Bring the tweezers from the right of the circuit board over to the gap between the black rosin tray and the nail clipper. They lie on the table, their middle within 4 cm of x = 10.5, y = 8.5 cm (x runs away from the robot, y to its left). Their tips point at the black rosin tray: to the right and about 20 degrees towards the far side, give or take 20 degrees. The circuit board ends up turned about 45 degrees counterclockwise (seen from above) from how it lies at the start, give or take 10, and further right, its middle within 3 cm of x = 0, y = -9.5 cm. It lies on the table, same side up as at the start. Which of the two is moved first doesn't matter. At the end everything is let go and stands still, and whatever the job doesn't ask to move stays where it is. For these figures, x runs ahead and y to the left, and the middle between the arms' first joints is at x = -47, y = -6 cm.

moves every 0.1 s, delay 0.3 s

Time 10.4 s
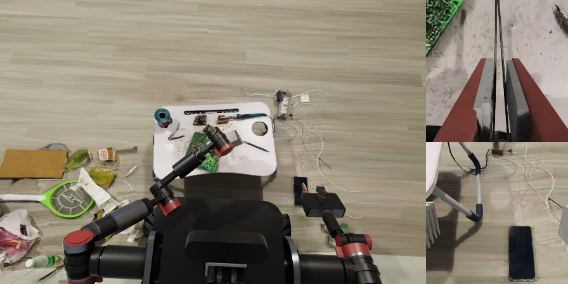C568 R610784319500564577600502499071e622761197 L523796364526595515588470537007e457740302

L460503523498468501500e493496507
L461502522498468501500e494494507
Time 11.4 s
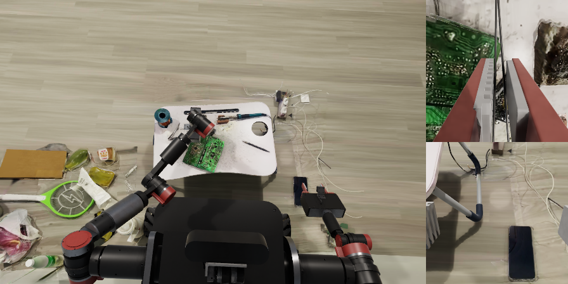C568 R610784319500564577600502499071e622761197 L483798388500597523498477597007e450736309

L487499504501489500500e497498502
L492499502500495500500e499498502
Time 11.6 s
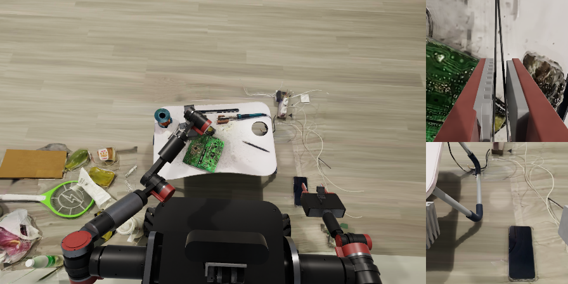C568 R610784319500564577600502499071e622761197 L477797390496597524483476596007e449735310

L497499501e500499501
hold
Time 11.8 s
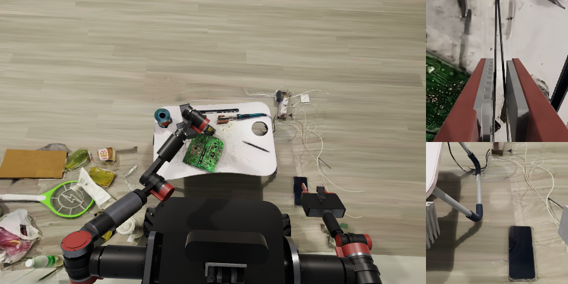C568 R610784319500564577600502499071e622761197 L474797391494597524473476593007e448735310

hold
hold
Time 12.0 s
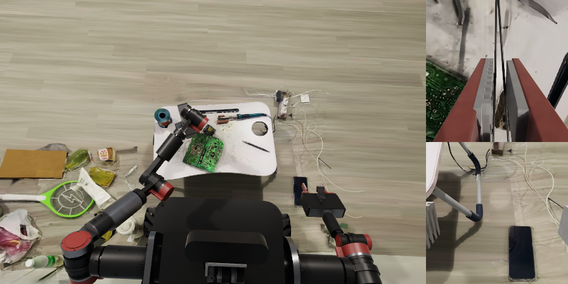C568 R610784319500564577600502499071e622761197 L472797392493597523470476592007e448735310

hold
L501506500502500503500
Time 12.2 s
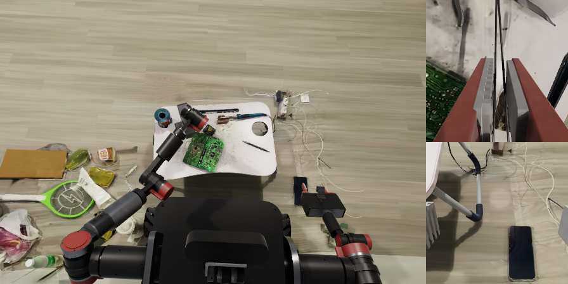C568 R610784319500564577600502499071e622761197 L472797392493597523470476592007e448735310

L503512501504500505500
L503514501504500505500
L503511500503501504500
L503511500502501503500
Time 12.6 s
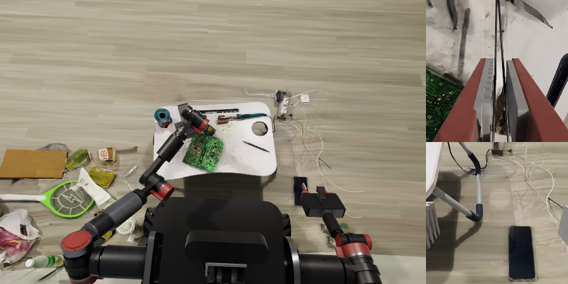C568 R610784319500564577600502499071e622761197 L472798392490596526470473591007e448735310

L502512501502500502500
L502513501502500502500
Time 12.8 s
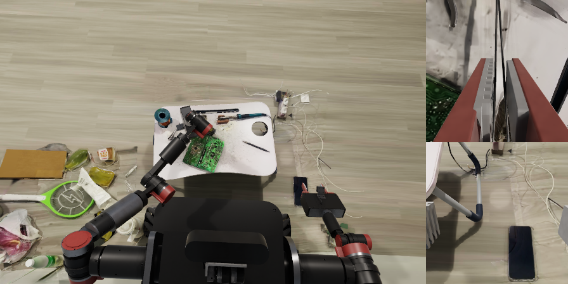C568 R610784319500564577600502499071e622761197 L473801392487595528472469591007e449736309

L502511500
L502508500
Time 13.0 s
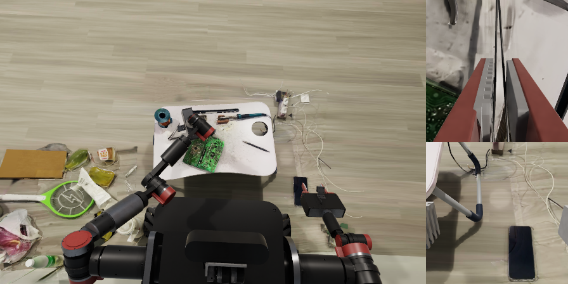C568 R610784319500564577600502499071e622761197 L473804392485594530473467590007e450737308

L501507500
L500505500
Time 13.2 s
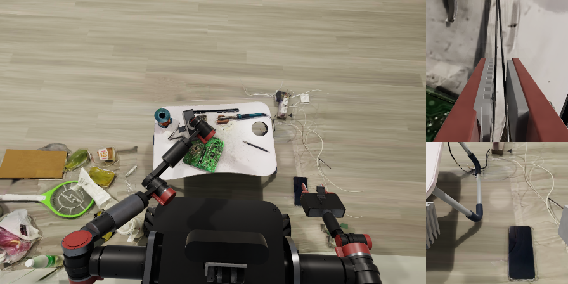C568 R610784319500564577600502499071e622761197 L474806392484594531473465590007e450737308

L501504500
L500503500500500500514
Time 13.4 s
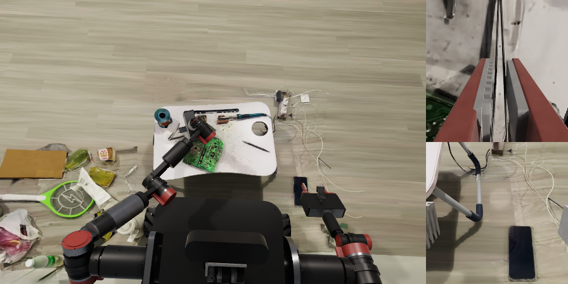C568 R610784319500564577600502499071e622761197 L474808393484593532474465590007e451737308

L500501500500500500510
hold
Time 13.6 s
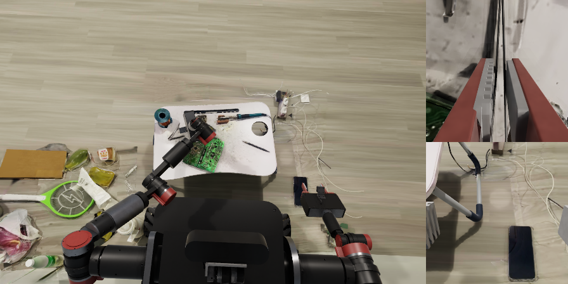C568 R610784319500564577600502499071e622761197 L474809393484593532474465590007e451737308

hold
hold
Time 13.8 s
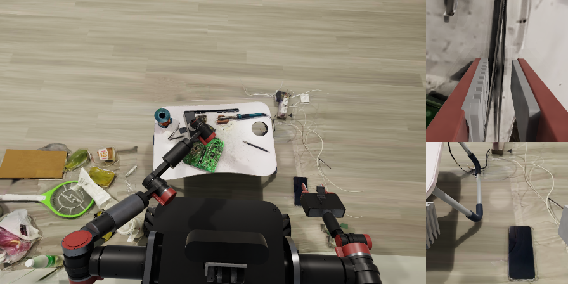C568 R610784319500564577600502499071e622761197 L474809393484593532474465590015e451737308

hold
hold
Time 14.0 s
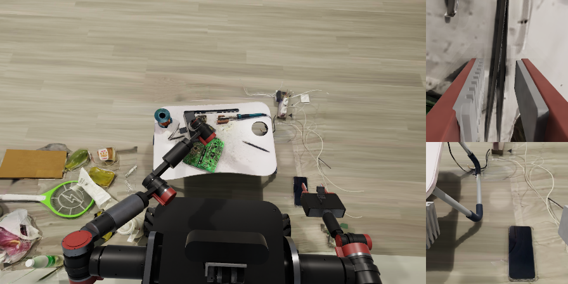C568 R610784319500564577600502499071e622761197 L474809393484593532474465590017e451737308

L500490500
L500480500
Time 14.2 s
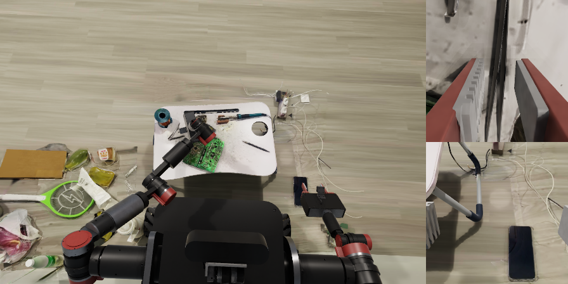C568 R610784319500564577600502499071e622761197 L474809393484593532474465590017e451737308

L500464494500507500528
L500451488500514500528
L501472492497530508518
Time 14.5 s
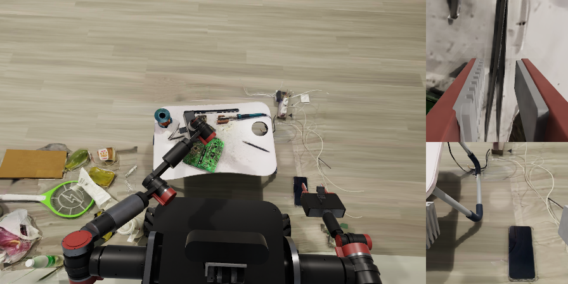C568 R610784319500564577600502499071e622761197 L474807392484594531474465590017e451738307

L501495498494545515506
L499501499492548517500
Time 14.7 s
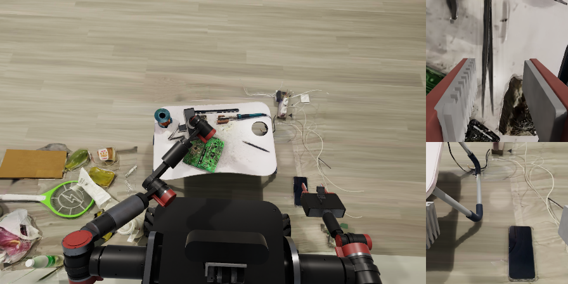C568 R610784319500564577600502499071e622761197 L475797391486594533481465592032e450739307

L499500500492548517500
L499500500493548516500
